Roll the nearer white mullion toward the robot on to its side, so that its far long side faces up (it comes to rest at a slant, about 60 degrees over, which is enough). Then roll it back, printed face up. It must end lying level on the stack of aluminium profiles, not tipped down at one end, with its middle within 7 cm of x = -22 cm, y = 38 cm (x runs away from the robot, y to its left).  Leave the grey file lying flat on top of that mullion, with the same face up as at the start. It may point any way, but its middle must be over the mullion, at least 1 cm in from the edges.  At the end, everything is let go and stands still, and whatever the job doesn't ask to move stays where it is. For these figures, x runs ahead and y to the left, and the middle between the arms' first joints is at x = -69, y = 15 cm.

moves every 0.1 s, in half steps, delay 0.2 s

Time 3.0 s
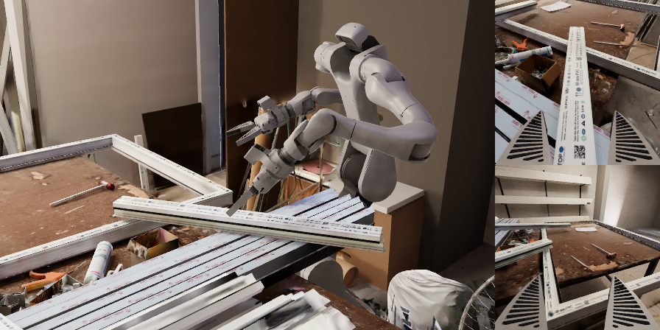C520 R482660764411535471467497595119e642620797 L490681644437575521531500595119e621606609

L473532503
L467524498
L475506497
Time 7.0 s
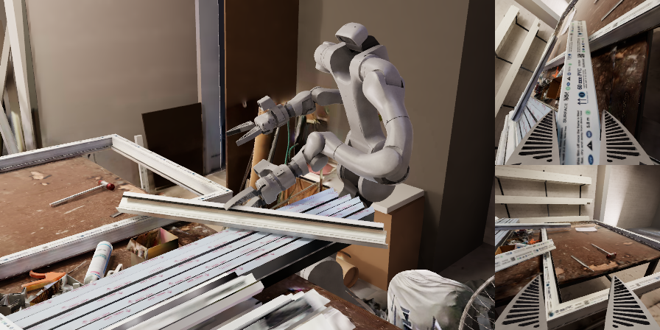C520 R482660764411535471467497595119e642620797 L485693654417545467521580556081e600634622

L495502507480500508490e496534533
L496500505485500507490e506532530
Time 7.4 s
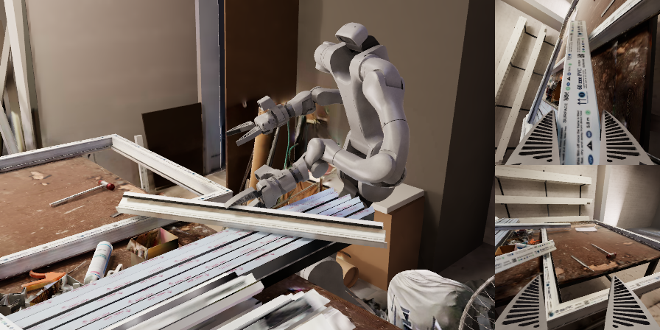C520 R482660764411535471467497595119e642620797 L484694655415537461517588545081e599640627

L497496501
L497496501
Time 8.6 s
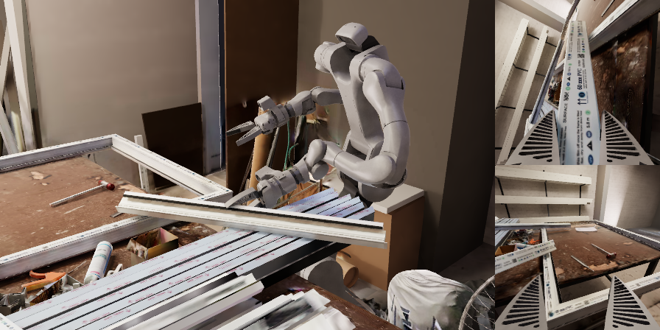C520 R482660764411535471467497595119e642620797 L484693655415536461517588545092e599641628

hold
hold
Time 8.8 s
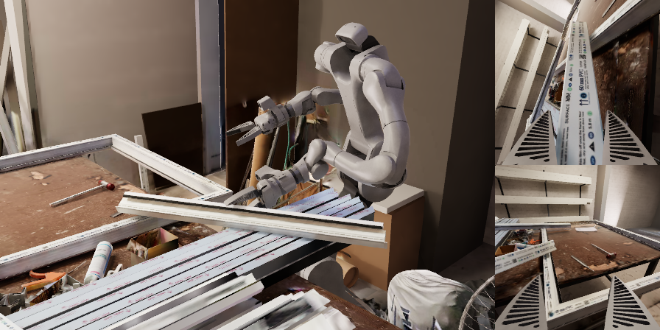C520 R482660764411535471467497595119e642620797 L484693655415536461517588545095e599641628

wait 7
L500500500500500500460
L500500500500500500460
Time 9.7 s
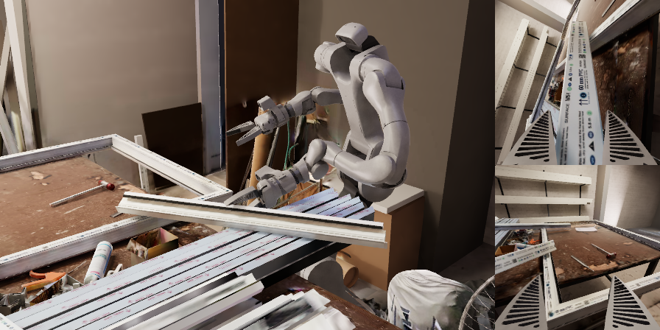C520 R482660764411535471467497595119e642620797 L484693655415536461517588545095e599641628

L498498499497500501460
L498498499497500501460
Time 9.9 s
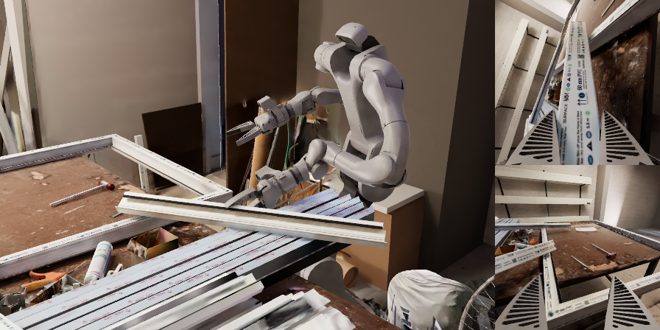C520 R482660764411535471467497595119e642620797 L484694655415536461517588545080e599641628

L498498499500500500460
L498494495515500495490
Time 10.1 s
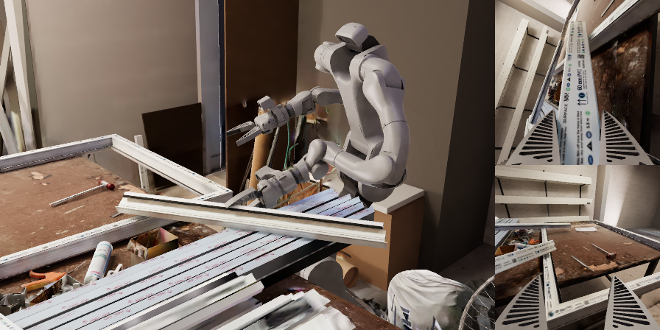C520 R482660764411535471467497595119e642620797 L484694655415536461517588544080e599641628

L495488490529500489490
L499486491534500489490
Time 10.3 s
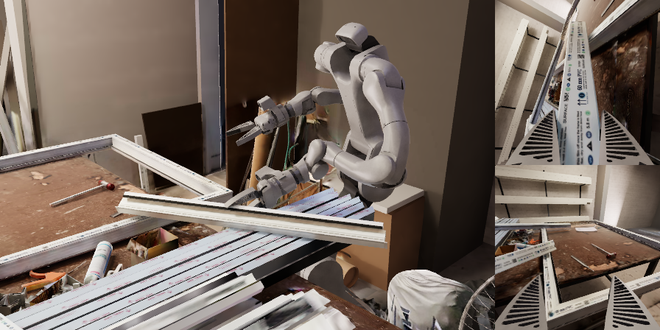C520 R482660764411535471467497595119e642620797 L484693655416539462518586548080e600639627

L501488492534498489490
L500490494536498490490
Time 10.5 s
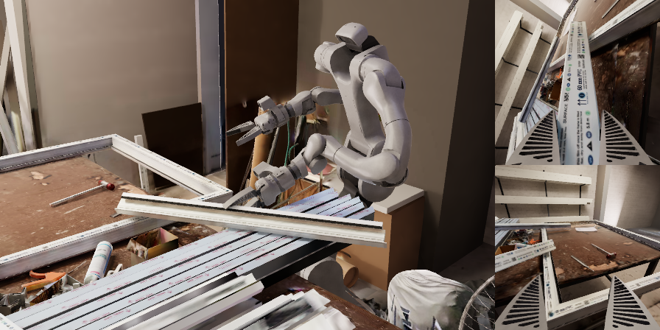C520 R482660764411535471467497595119e642620797 L483692653418547468522578558080e602636623

L500492494536500490490
L501494492536500490490
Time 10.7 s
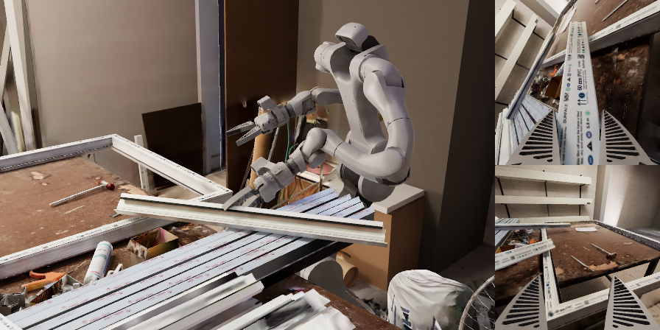C520 R482660764411535471467497595119e642620797 L483691652421555473525569568080e605632620

L500494489534500489490
L500496489534500489490
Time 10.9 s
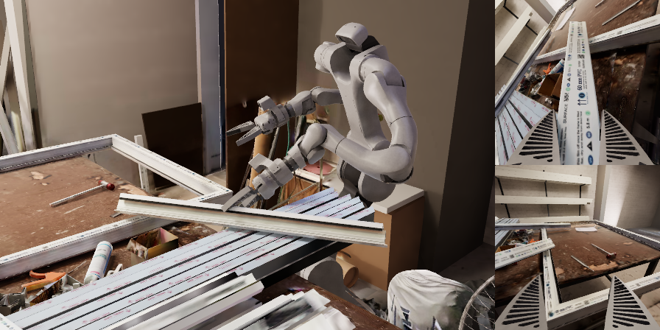C520 R482660764411535471467497595119e642620797 L483691652423561481527558576079e609629618

L500500487534498489490e521442472
L497500484534498489490e517438472
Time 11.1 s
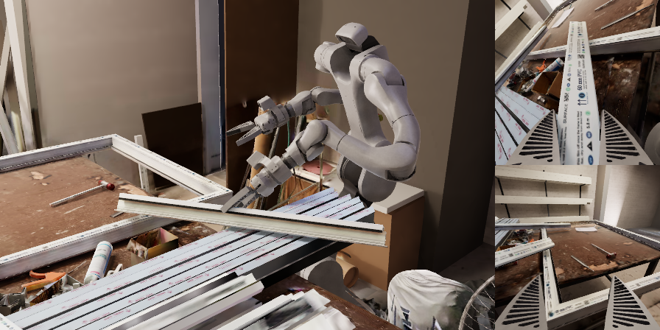C520 R482660764411535471467497595119e642620797 L483690651426566489530547583079e611624615

L493496478534498489490
L493498478531498490490
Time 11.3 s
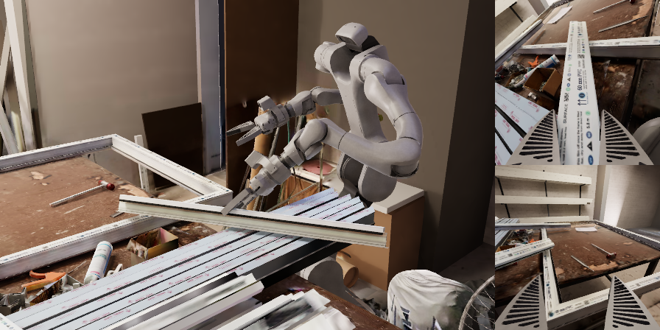C520 R482660764411535471467497595119e642620797 L484690651429570498531535588079e613619612

L494500483529498491490
L496502488522498493490
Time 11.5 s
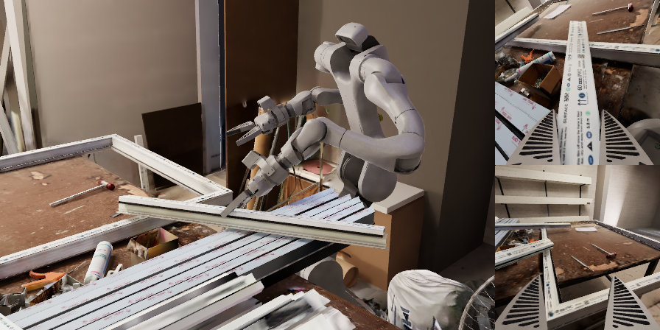C520 R482660764411535471467497595119e642620797 L483690649432573505532523592079e615615611

L495502490521498495490
L495502490522498493490e496478492
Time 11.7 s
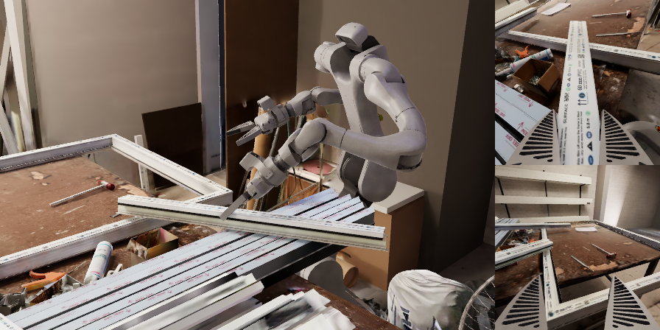C520 R482660764411535471467497595119e642620797 L483690648434574511532515594079e615613610

L495504490522498491490e492480493
L495502492515500495490
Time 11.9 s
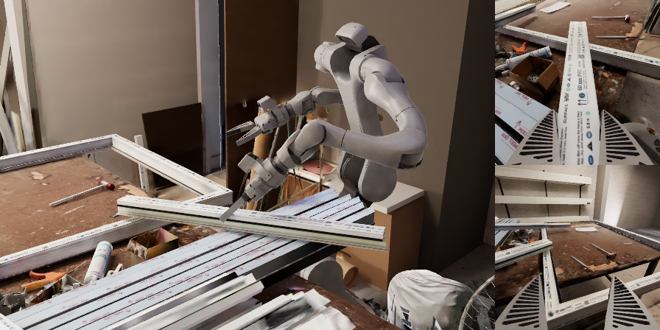C520 R482660764411535471467497595119e642620797 L483690647435574517532507595079e615611610

L498502495507500498490
hold
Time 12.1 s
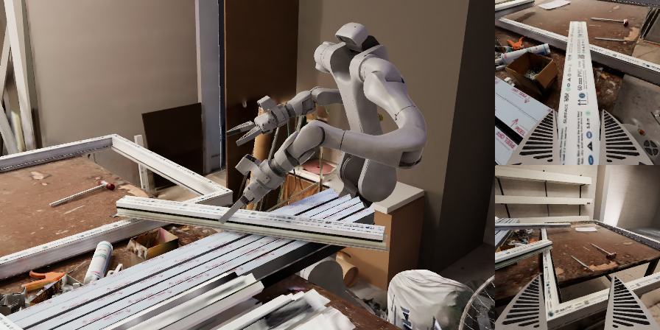C520 R482660764411535471467497595119e642620797 L483691647437575521532500595079e614610609

hold
hold
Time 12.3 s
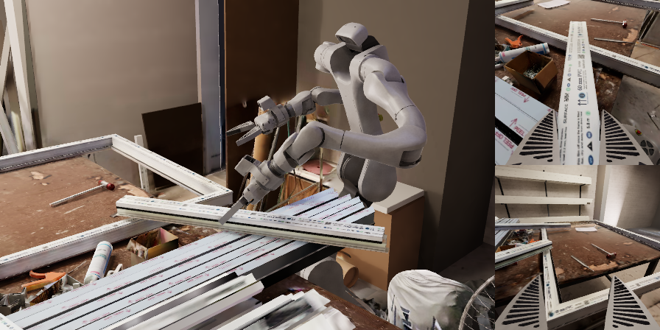C520 R482660764411535471467497595119e642620797 L483691647437575522532500595079e614609609

L498502499500498500540
L500502500500498500540
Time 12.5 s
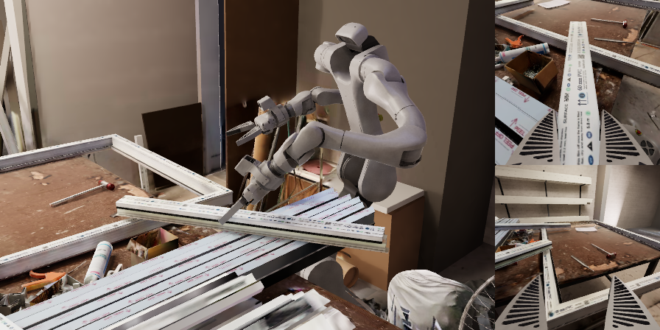C520 R482660764411535471467497595119e642620797 L483691646437575522532500595079e614609609

L501502503500500500537
L503502503500500500511
